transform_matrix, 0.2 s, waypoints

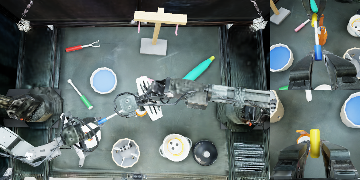R 21 2 173, -18 44 -88, 93 36 -1, 18. L -49 133 229, 38 -72 -59, -88 -47 1, 13. Camera -3 -5 843, 11 3 -99, 1 -100 -3
right matrix: -0.318 0.931 -0.178 0.021 0.822 0.364 0.438 0.002 0.473 -0.007 -0.881 0.173; gripper: 0.018
left matrix: 0.286 -0.882 0.376 -0.049 -0.515 -0.472 -0.715 0.133 0.808 0.011 -0.589 0.229; gripper: 0.013

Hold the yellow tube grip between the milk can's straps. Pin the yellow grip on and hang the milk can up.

right matrix: -0.364 0.906 -0.214 0.004 0.792 0.422 0.441 -0.004 0.490 -0.009 -0.872 0.180; gripper: 0.000
left matrix: 0.286 -0.882 0.375 -0.049 -0.515 -0.472 -0.715 0.133 0.808 0.011 -0.589 0.229; gripper: 0.000
